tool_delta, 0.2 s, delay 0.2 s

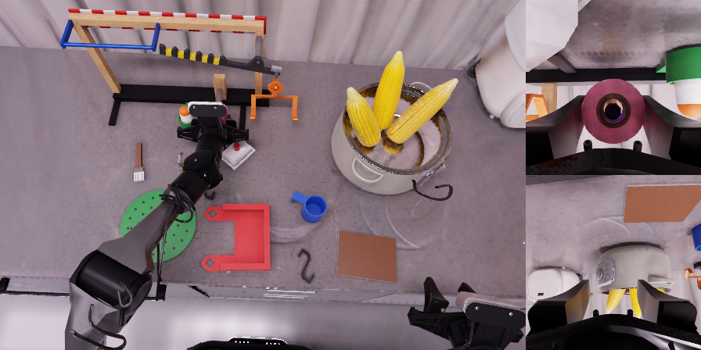R 331 604 55, 12 59 80, -99 -1 15, 54. L -100 711 464, 0 51 86, -100 -2 2, 52. Camera 772, 2 91 40, 100 -2 0

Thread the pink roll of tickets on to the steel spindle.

R500500500500500500501 L492500509501500500459
